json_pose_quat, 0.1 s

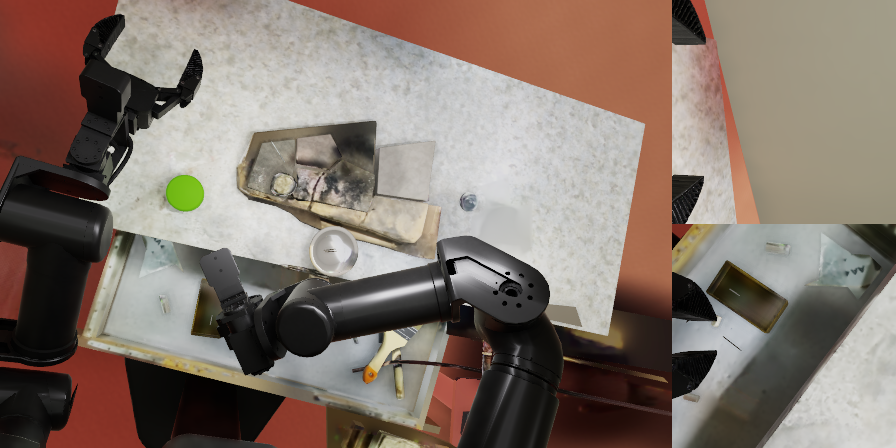R 172 7 -51, 2 0 -100, 60 -80 1, 26. L 581 231 102, 95 -13 -29, -15 -99 -4, 105. Camera 297 73 860, 8 -22 -97, 22 -95 23
{"right": {"position": [0.172, 0.007, -0.051], "rotation": [0.001, 0.949, 0.315, 0.010], "gripper": 0.026}, "left": {"position": [0.581, 0.231, 0.102], "rotation": [0.030, 0.799, -0.070, 0.596], "gripper": 0.105}}

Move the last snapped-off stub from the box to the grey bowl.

{"right": {"position": [0.135, 0.026, -0.101], "rotation": [0.002, 0.979, 0.205, 0.000], "gripper": 0.028}}
